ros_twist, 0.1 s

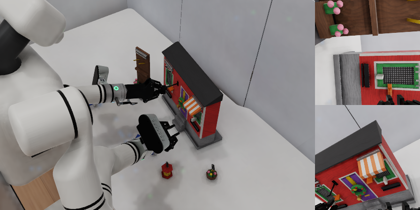R 344 -112 142, 86 21 -46, -5 -87 -50, 22. L 435 55 126, 93 -27 -27, 25 -9 96, 13. Camera -104 -627 989, 41 54 -73, 80 -60 0

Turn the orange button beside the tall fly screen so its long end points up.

right_twist: {linear: {x: 0.000, y: 0.000, z: 0.000}, angular: {x: 0.00, y: 0.00, z: 0.00}}
right_gripper: {position: 0.022}
left_twist: {linear: {x: 0.020, y: -0.013, z: -0.009}, angular: {x: -0.15, y: 0.05, z: 0.02}}
left_gripper: {position: 0.012}
